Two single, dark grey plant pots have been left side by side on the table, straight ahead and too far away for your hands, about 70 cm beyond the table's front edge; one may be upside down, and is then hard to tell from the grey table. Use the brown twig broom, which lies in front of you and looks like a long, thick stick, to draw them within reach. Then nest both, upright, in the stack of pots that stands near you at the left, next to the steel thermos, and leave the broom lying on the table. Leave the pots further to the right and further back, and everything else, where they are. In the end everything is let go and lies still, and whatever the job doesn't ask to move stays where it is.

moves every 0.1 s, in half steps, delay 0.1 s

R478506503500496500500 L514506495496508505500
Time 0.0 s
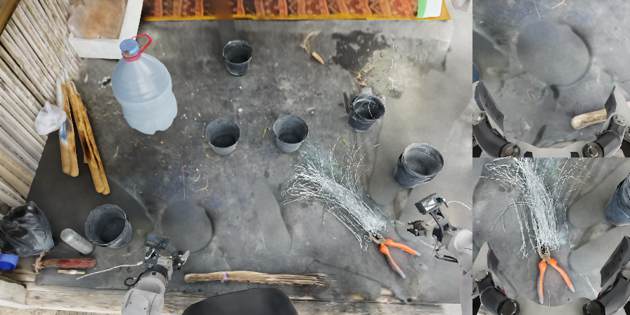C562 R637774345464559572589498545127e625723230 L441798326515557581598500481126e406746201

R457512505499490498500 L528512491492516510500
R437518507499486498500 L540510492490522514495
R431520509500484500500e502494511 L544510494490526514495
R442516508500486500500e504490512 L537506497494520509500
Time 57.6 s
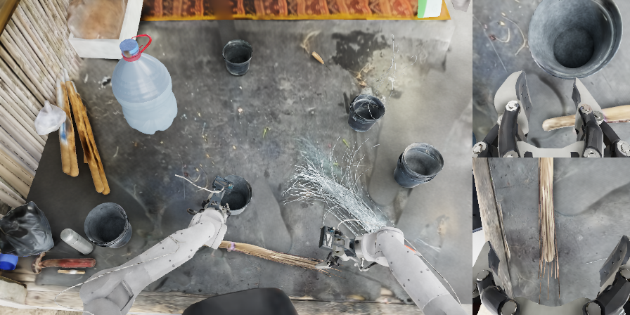C562 R563801321426565515528510595125e625721244 L484799365511576564590519461051e414741279

L556500522503508501500
L574500522504510499500
L545494520504506499500
L540496519503506501500
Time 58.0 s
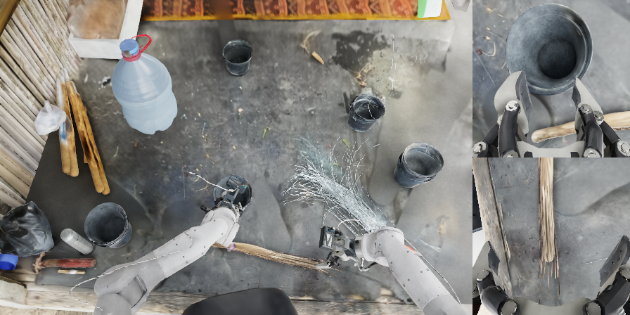C562 R563801321426565515528510595125e625721244 L496802367515576564588519456051e423742282

L548498523504508502500
L552496520503508501500
L540494519503506501500
L527492518e529500504
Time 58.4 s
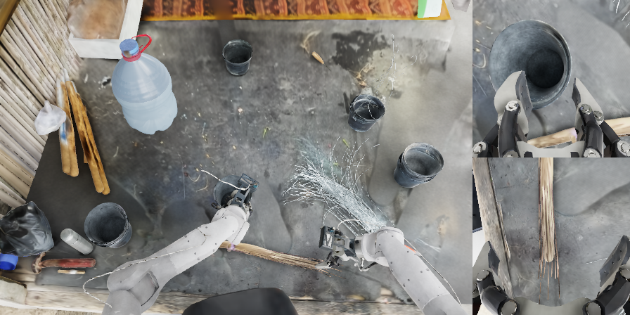C562 R563801321426565515528510595125e625721244 L505803369518575563585520452051e430742284

L523492516503504501500e526500502
L520498511
L513502508
L513496508
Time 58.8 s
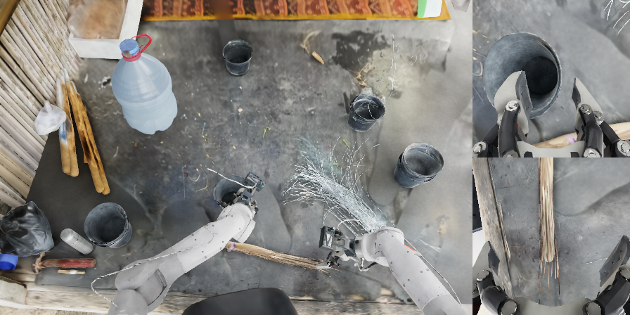C562 R563801321426565515528510595125e625721244 L509803370519575563584520450051e434742284

L512494511502502499500
L514492513
L512492514503502501500
L512488514
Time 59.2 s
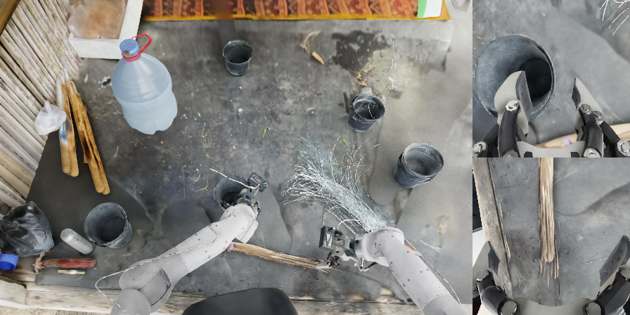C562 R563801321426565515528510595125e625721244 L511804370520576562584520449051e436742284

L505488514
L501488512
L501488512
L501488512
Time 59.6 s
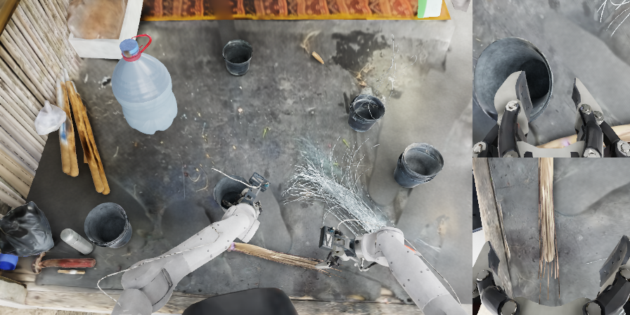C562 R563801321426565515528510595125e625721244 L512805370520576562584520449051e437741284

L501488512
L500492507
L499494506
L499496503
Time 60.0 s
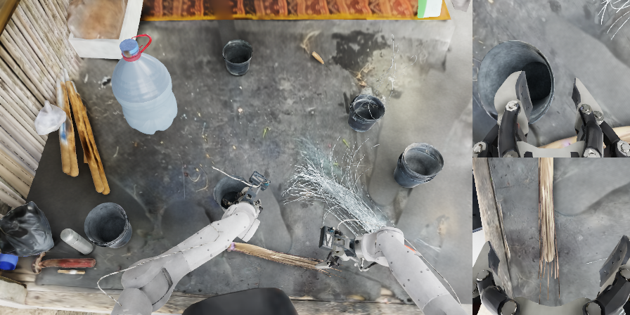C562 R563801321426565515528510595125e625721244 L512803371520575563584521449051e437741285

hold
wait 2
L497518502
L495538503
L496534498
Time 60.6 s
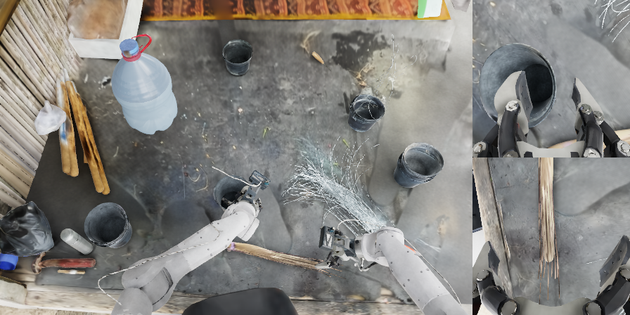C562 R563801321426565515528510595125e625721244 L512805373520574565583522449051e438741285

L499538488496500501494
L500540490497500499494
L498544487
L498534487
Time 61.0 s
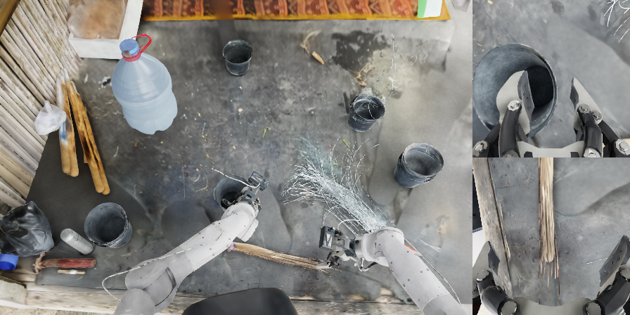C562 R563801321426565515528510595125e625721244 L511810374520574565584522450046e440742284

L501530487496500501495
L499528488497500499495
L499528488
L498530487
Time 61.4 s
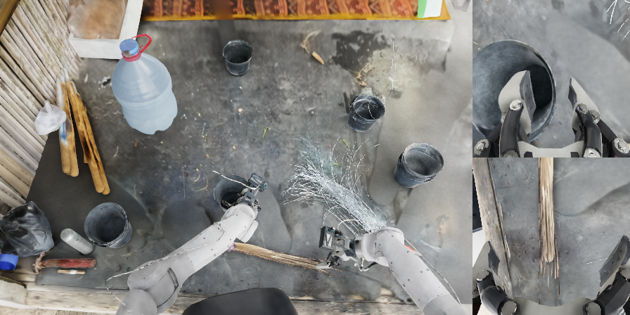C562 R563801321426565515528510595125e625721244 L511813374520573565584522450041e442742283

L501528487
L501526487
L501520487496500501460
L501516487496500501460
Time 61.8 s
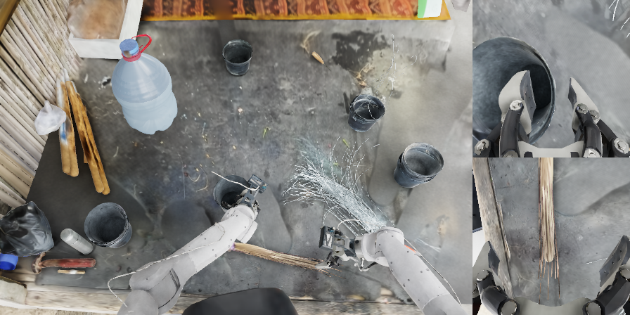C562 R563801321426565515528510595125e625721244 L511815374520574565584522450027e442742283

L501514487497500499474
L499512488497500499493
L499514488
L499514488
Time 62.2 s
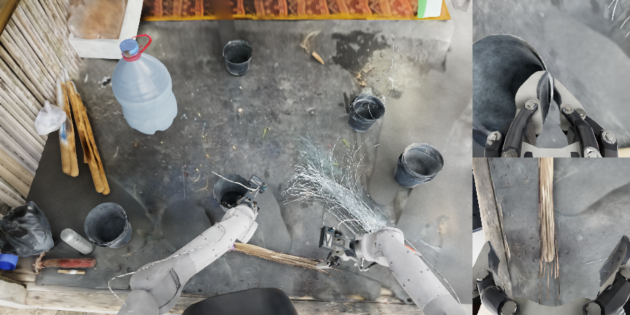C562 R563801321426565515528510595125e625721244 L511815374520574565584522449003e443742283

L499514488
L498512489
L497510492
L498508494
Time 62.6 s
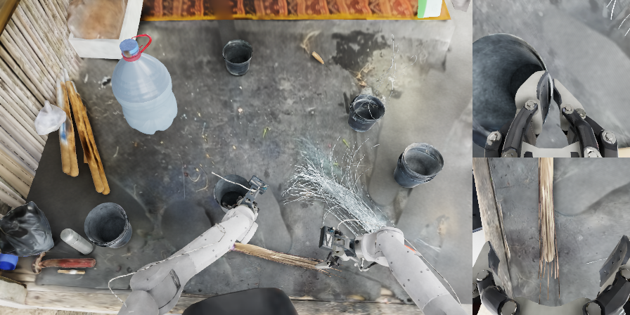C562 R563801321426565515528510595125e625721244 L511816373520574564583521449003e441743283

L497508495
L497508495
L497506495
L497506495
L498506497
L496506498
L496506498
L498506497
L496506498
L496506498
L496506498
L496504498
L495474496
L495446496
L468422500502496499497
L442406501506492498498
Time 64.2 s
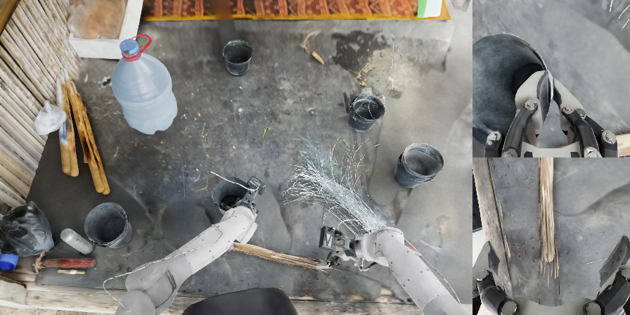C562 R563801321426565515528510595125e625721244 L506808369517577562585520451003e434743282

L430422504508490497498
L437448500506492498498
L436464495504492499498
L460470501504494499498
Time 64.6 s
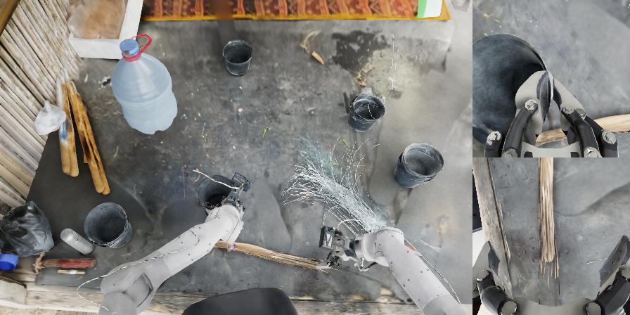C562 R563801321426565515528510595125e625721244 L493800367514576563588520456003e422742281

L460470501504494499498
L446466499504492499498
L431464499504490499498e450500476
L458470502506494498498e470502482
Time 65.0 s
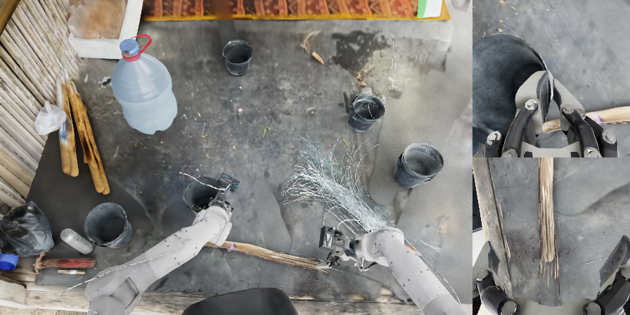C562 R563801321426565515528510595125e625721244 L482797366510576564590521461003e413741278

L460470501505494497498
L446466499504492499498
L431464499504488499498
L458472502504492499498
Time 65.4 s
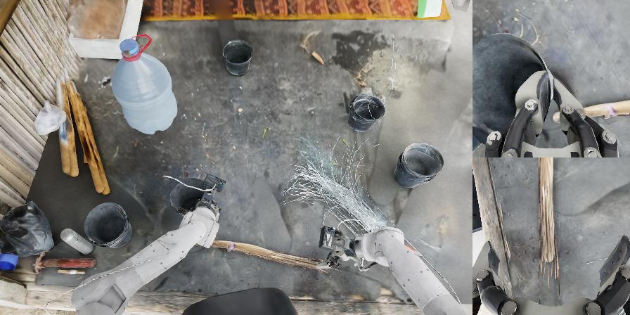C562 R563801321426565515528510595125e625721244 L471793364506576565592520467003e406740274

L457470501504494499498
L446464499504492499498
L431460499504490499498
L458468502504494499498
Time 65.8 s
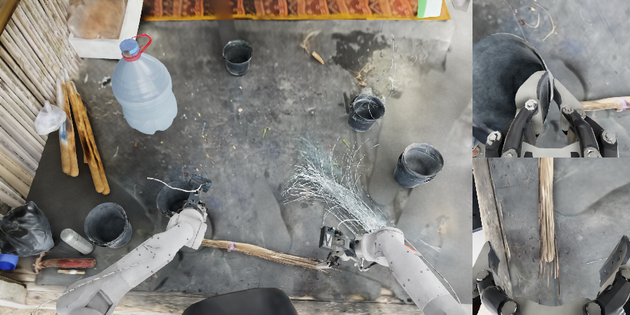C562 R563801321426565515528510595125e625721244 L460789361503576565594520472003e398738271

L458466502504492499498
L447458497504492499498
L434452499506490501498
L459464504506494501498e479492480
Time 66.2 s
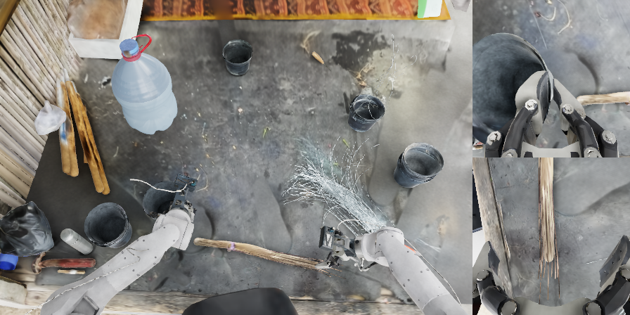C562 R563801321426565515528510595125e625721244 L449784360498576565595521478003e391735267

L452452501506492498498e475488478
L429436496505486497498
L428434501506486501498
L448446502506492501498
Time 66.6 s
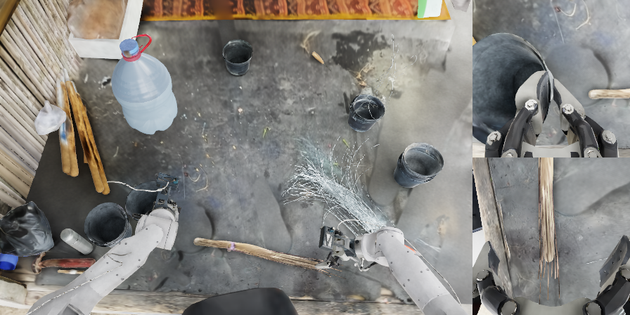C562 R563801321426565515528510595125e625721244 L436775357493576564597520486003e385731263

L476468504504496499498
L491480508506498501498
L503486508
L503486508
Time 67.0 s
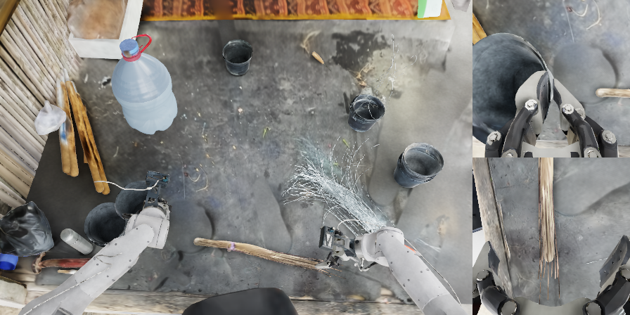C562 R563801321426565515528510595125e625721244 L433773357492576564597521487003e383729261

L503486508
L503486508
L503488508
L502490506
L502492506
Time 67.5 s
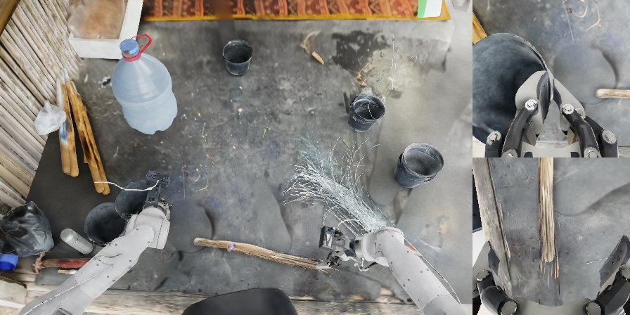C562 R563801321426565515528510595125e625721244 L434773357492576565597521487003e383728261

L501494504
L499496503
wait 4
L471498496500496500498
L442494489501492502498
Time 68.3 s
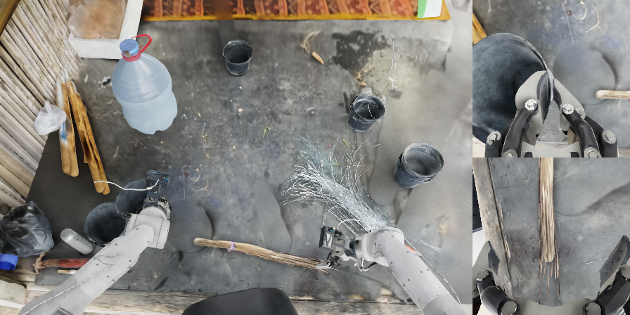C562 R563801321426565515528510595125e625721244 L430770358491574567597521489003e381727260

L450502488500494500498
L451508482497494499498
L438506480498492501498
L423504480499490503498
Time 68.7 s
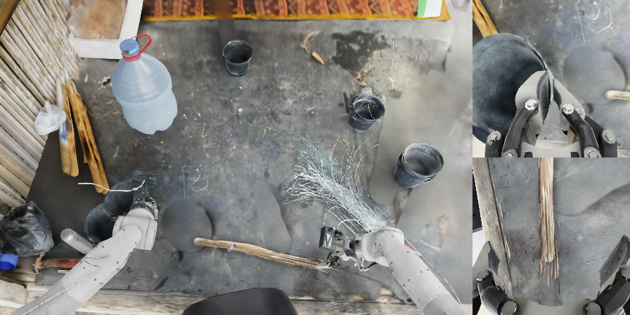C562 R563801321426565515528510595125e625721244 L421769357489573567598521493003e377723255

L450508484498492501498
L450508484498492501498
L438506480497492499498
L422504478497490502498
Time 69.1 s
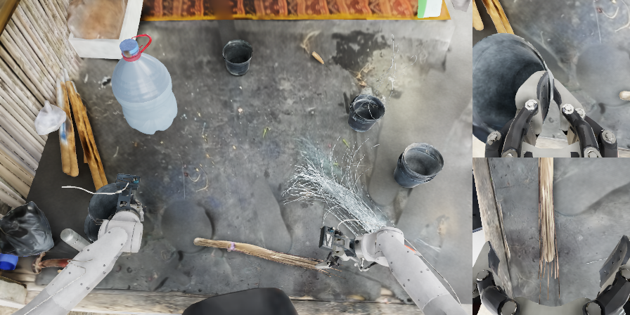C562 R563801321426565515528510595125e625721244 L409769354485573566598521499003e373719249

L448506485499492503498e490490471
L455530485498494501498e496504473
L450552481497494499498
L450550481496492501498
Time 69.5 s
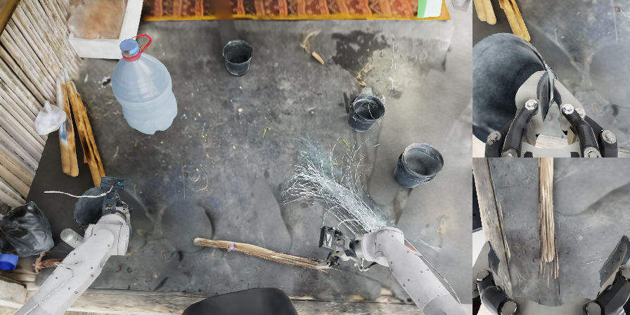C562 R563801321426565515528510595125e625721244 L399772353482572567598522504003e371717244

L473560485496496501498
L489572491
L498564487494498499498
L500558486494498499498
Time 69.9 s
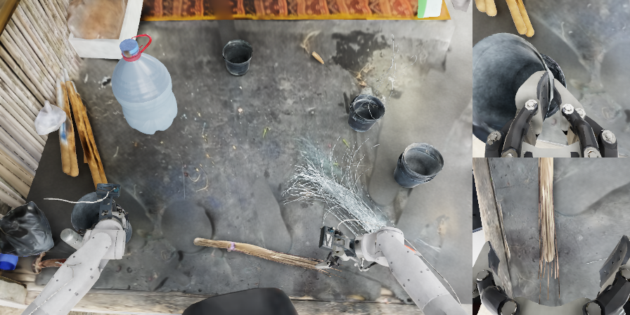C562 R563801321426565515528510595125e625721244 L396781352480572566597522505003e372720242

L499554491
L499556488
L499546488
L499538488
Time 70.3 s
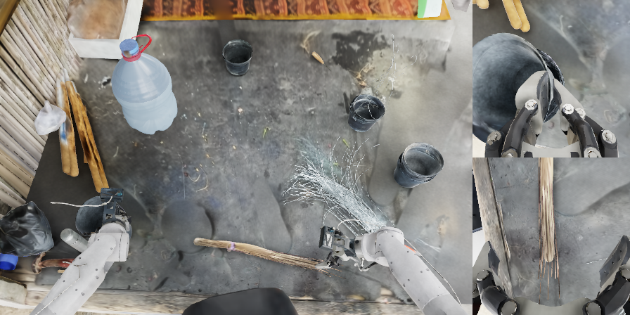C562 R563801321426565515528510595125e625721244 L395789352480572566597522506003e374724242

L499534488
L499532488
L499530488
L500528490
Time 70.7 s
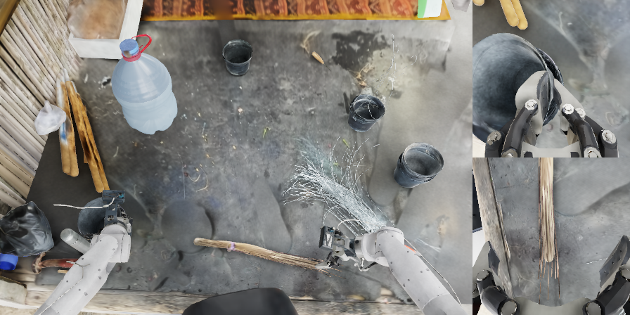C562 R563801321426565515528510595125e625721244 L395792352480572566597522506003e375725242

L500528490
L500528490
L500522490
L500516490
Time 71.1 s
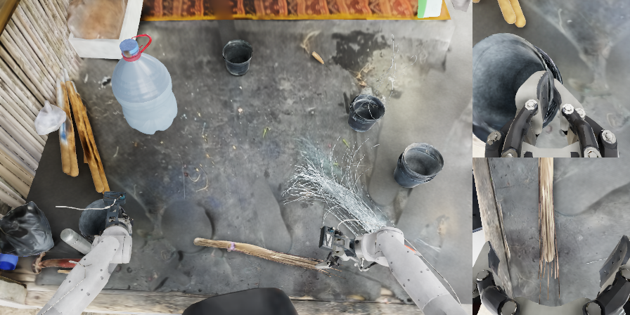C562 R563801321426565515528510595125e625721244 L395795352480572566597522506003e376727242

L499512491
L499512491
L500512490
L502510492
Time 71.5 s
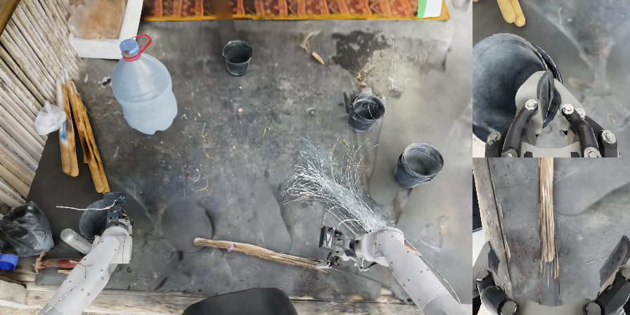C562 R563801321426565515528510595125e625721244 L395796352480573566597522506003e376727242

L501506494
L501502497
hold
L499502498500500500538
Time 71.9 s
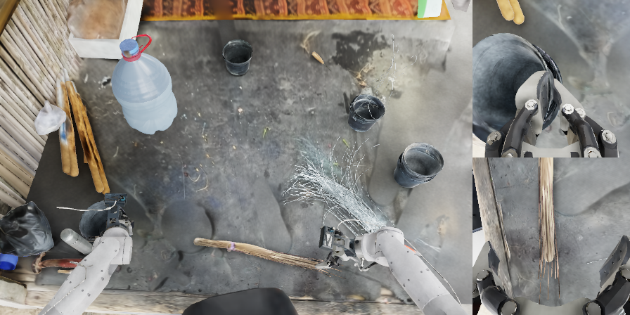C562 R563801321426565515528510595125e625721244 L395796351480573565597522505003e376727242

L499502498500500500538
L500500500500500500527
L500498500500500500509
hold
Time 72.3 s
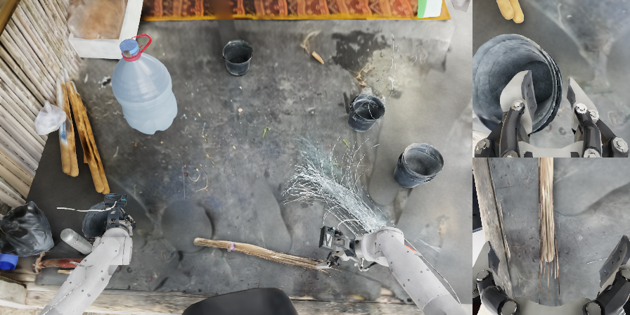C562 R563801321426565515528510595125e625721244 L395797351480573565597522505039e376727242

hold
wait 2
L503470501
L508440502
L527410501503500501525
